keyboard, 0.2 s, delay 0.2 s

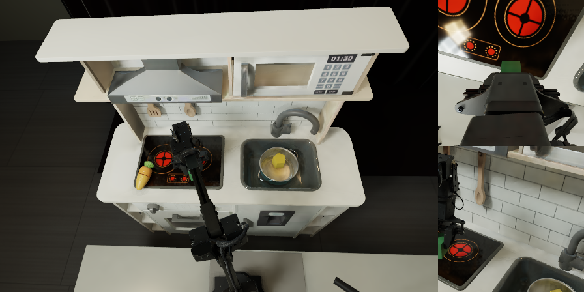R -119 660 312, 4 98 -18, 97 1 26, 26. Camera 797, -6 86 50, 100 7 0

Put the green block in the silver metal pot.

> a1 x26
